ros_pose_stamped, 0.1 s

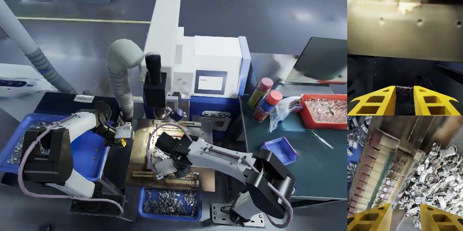R 151 -38 111, 4 7 -100, 89 45 6, 27. L 268 225 86, 6 -41 -91, -100 -9 -2, 16. Camera -85 -30 872, 55 3 -84, 7 -100 1
right_pose: {position: {x: 0.1507, y: -0.0375, z: 0.1107}, orientation: {x: -0.524, y: -0.851, z: -0.038, w: 0.000}}
right_gripper: {position: 0.0271}
left_pose: {position: {x: 0.2677, y: 0.2255, z: 0.0862}, orientation: {x: 0.720, y: -0.661, z: 0.164, w: 0.133}}
left_gripper: {position: 0.0162}

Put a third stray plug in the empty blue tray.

right_pose: {position: {x: 0.1570, y: -0.0324, z: 0.1058}, orientation: {x: -0.488, y: -0.873, z: -0.023, w: 0.001}}
right_gripper: {position: 0.0270}
left_pose: {position: {x: 0.2765, y: 0.2626, z: 0.0903}, orientation: {x: 0.735, y: -0.651, z: 0.158, w: 0.109}}
left_gripper: {position: 0.0111}
